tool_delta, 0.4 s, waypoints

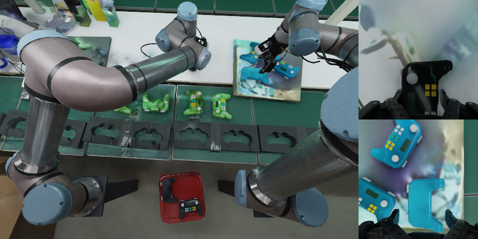R 402 637 508, -4 100 1, -14 0 -99, 88. L 52 725 595, 7 100 4, 54 -7 84, 73. Camera 757, 0 94 33, 100 0 0

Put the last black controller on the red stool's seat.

R500500500500500500499 L499503467500500500460
